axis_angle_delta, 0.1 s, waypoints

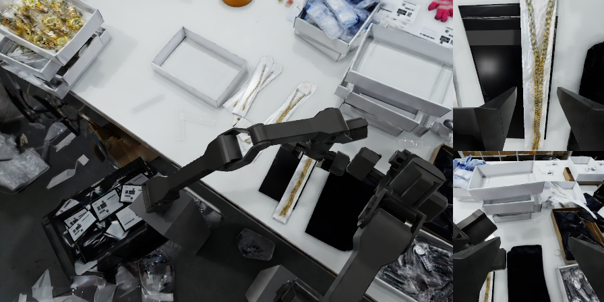R 353 -234 294, 79 -1 -62, -1 -100 -1, 86. L 360 -62 46, -3 2 -100, 13 -99 -2, 52. Camera -37 -82 1001, 27 23 -93, 60 -80 -3

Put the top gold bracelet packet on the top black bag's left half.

right position: 0.0 0.0 0.0
left position: 1.7 2.6 -0.1; rotation: 0.38 0.74 0.56 0.4; gripper: 5.3
